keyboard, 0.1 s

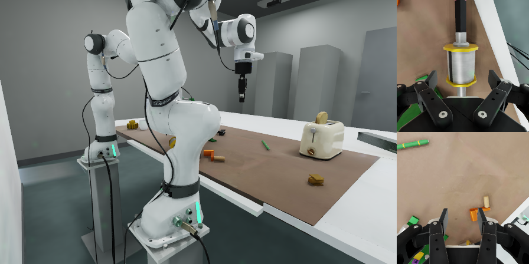R 201 56 943, 1 100 1, -27 1 -96, 48. L -122 240 1029, 1 100 1, -97 1 -24, 83. Camera 327, 0 22 98, 100 0 0

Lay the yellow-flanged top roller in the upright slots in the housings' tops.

R> x1 L> d2 f8
